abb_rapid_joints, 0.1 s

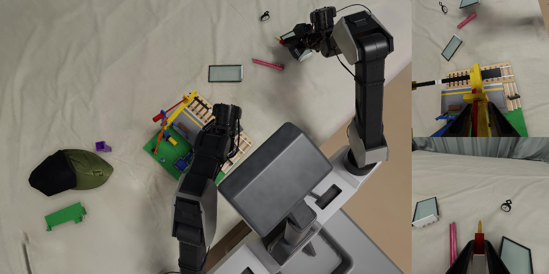R joints -31 119 -54 -30 33 -28, 428 -487 98, 65 13 -75, 23 -97 3, 13. L joints -56 133 -118 48 18 43, 319 -55 171, 22 -20 -96, -97 2 -23, 21. Camera 207 104 1060, 15 -14 -98, -67 -74 0
T_ROB_R: MoveAbsJ [-30.6,119.4,-53.7,-30.1,33.1,-27.9], vmax, fine, tool0;
T_ROB_R: g_MoveTo 13.0;
T_ROB_L: MoveAbsJ [-55.6,132.5,-117.9,47.6,18.2,43.2], vmax, fine, tool0;
T_ROB_L: g_MoveTo 20.6;

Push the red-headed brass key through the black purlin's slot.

T_ROB_R: MoveAbsJ [-28.7,115.2,-51.7,-25.6,36.6,-35.3], vmax, fine, tool0;
T_ROB_R: g_MoveTo 0.0;
T_ROB_L: g_MoveTo 19.8;
